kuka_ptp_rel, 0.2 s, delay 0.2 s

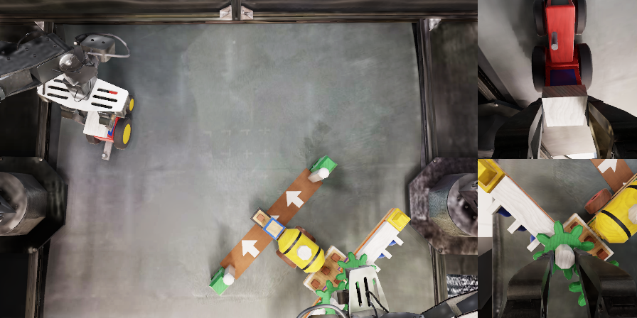R joints 36 -10 29 -8 59 34, -173 -180 149, -3 25 -97, 99 12 0, 19. L joints 46 -5 32 -8 74 -32, 159 275 102, -24 4 -97, -19 -98 0, 40. Camera -6 -8 861, 12 1 -99, 0 -100 -1

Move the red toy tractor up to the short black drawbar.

R: PTP_REL {A1 0.05, A2 0.09, A3 -0.16, A4 -0.01, A5 0.07, A6 0.05}
R: GRIP(0.0)
L: PTP_REL {A1 -0.66, A2 -1.15, A3 -2.58, A4 0.16, A5 2.66, A6 -1.51}
L: GRIP(0.0)
